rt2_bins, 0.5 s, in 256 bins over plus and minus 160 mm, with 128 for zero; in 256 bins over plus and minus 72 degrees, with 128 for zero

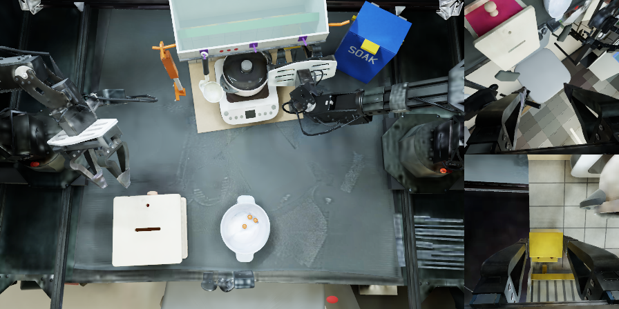R 245 -124 137, 90 13 -41, -16 99 -2, 44. L -110 225 270, -65 -41 -64, -2 -83 56, 54. Camera -177 14 870, 20 0 -98, 2 -100 0

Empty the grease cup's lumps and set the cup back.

0 128 126 126 128 128 128 255 128 128 128 128 128 128 35
